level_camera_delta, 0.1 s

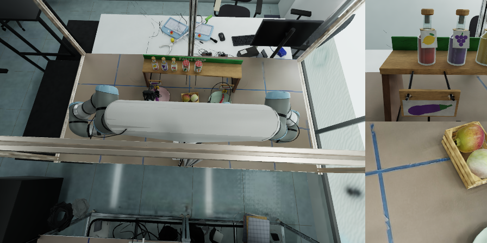R 228 1394 506, -27 94 22, 30 -13 94, 87. L -273 1293 690, 6 39 92, 100 -1 -6, 62. Camera 1540, -1 96 29, 100 1 0

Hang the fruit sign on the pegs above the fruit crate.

R526525495498485494499 L500500500500500500501
